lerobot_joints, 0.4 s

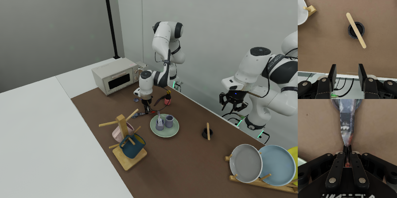R joints 15 18 8 -119 -3 136 54, 535 -174 14, 0 0 -100, -47 -88 0, 6. L joints -9 -43 -17 -145 -11 104 -19, 307 268 231, 0 0 -100, 8 -100 0, 39. Camera 993 370 787, -49 -56 -66, -75 66 0
{"right_j1.pos": 15.2, "right_j2.pos": 17.7, "right_j3.pos": 7.9, "right_j4.pos": -118.6, "right_j5.pos": -3.4, "right_j6.pos": 136.3, "right_j7.pos": 54.5, "right_grip.pos": 7, "left_j1.pos": -8.9, "left_j2.pos": -43.4, "left_j3.pos": -16.8, "left_j4.pos": -144.7, "left_j5.pos": -11.4, "left_j6.pos": 103.7, "left_j7.pos": -19.5, "left_grip.pos": 45}

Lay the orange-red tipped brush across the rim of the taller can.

{"right_j1.pos": 15.8, "right_j2.pos": 11.2, "right_j3.pos": 10.1, "right_j4.pos": -115.3, "right_j5.pos": -3.4, "right_j6.pos": 125.8, "right_j7.pos": 45.5, "right_grip.pos": 0, "left_j1.pos": -8.9, "left_j2.pos": -43.4, "left_j3.pos": -16.8, "left_j4.pos": -144.7, "left_j5.pos": -11.4, "left_j6.pos": 103.7, "left_j7.pos": -19.5, "left_grip.pos": 46}
